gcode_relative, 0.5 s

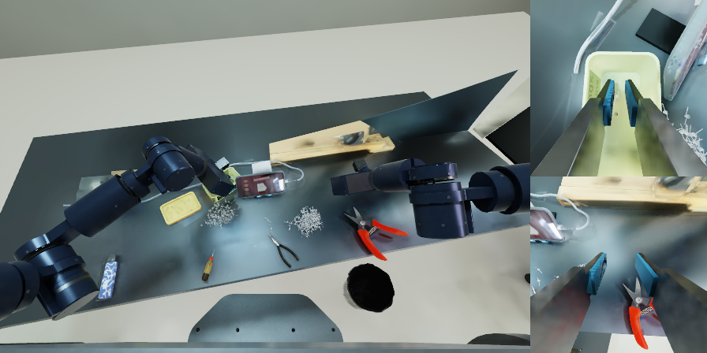R 516 -226 126, 47 11 -88, 21 -98 -1, 35. L 589 118 28, 31 -37 -88, -76 -64 0, 13. Base. Head 0 57. Camera 157 -1 720, 54 0 -84, 0 -100 0

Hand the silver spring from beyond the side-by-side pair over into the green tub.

T1 G91 G1 X0.0 Y0.0 Z0.0 A0.0 B0.0 C0.0 S34.1
T2 G91 G1 X-7.3 Y5.0 Z27.8 A-0.1 B0.2 C-0.1 S11.6
